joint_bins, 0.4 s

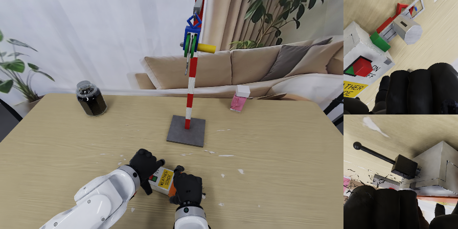R joints -107 -80 49 -100 -107 38 16, 354 -51 30, 35 31 -88, -91 33 -25, 79, tips -22 -87 213, -4 -196 208, -4 -128 129, 4 -129 100, 23 -132 101. L joints 89 -59 -51 -108 97 -5 -30, 395 85 53, 0 1 -100, 94 -34 0, 87, tips -57 99 197, -41 218 196, -21 139 96, -6 135 87, 10 128 81. Camera 161 -12 621, 68 1 -74, 0 -100 -1

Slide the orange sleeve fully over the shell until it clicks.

128 128 128 128 128 128 128 97 128 128 128 128 128 128 128 128 128 128 128 128 128 128 128 129 125 131 132 132 132 131 204 136 135 130 137 120 129 128 128 128 128 128 128 128 128 128
